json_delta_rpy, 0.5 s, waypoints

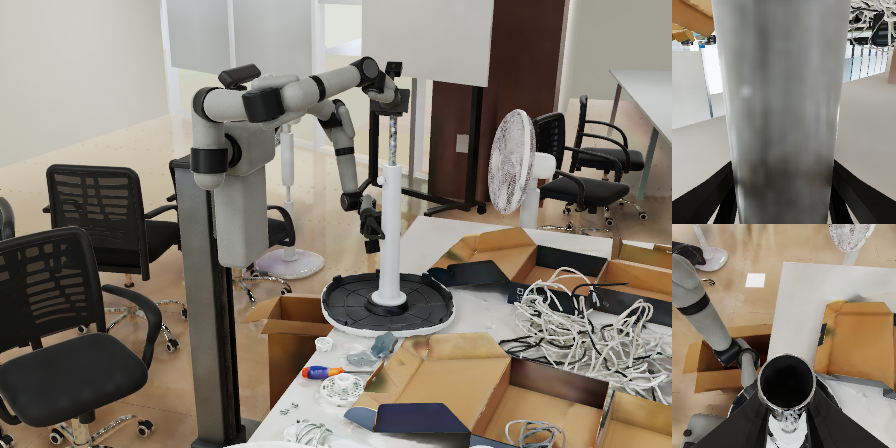R 379 175 604, -9 83 -55, 100 10 -1, 22. L 380 175 243, 73 -66 -14, 67 74 1, 51. Camera 860 -1661 965, -31 89 -34, 94 33 0

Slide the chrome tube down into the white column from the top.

{"right": {"position": {"x": 0.2, "y": 0.1, "z": -62.6}, "rotation": {"roll": 0.4, "pitch": -0.4, "yaw": 0.0}, "grip": 0.00}, "left": {"position": {"x": -0.7, "y": -0.4, "z": -2.0}, "rotation": {"roll": 0.3, "pitch": 0.7, "yaw": 0.1}, "grip": 0.12}}
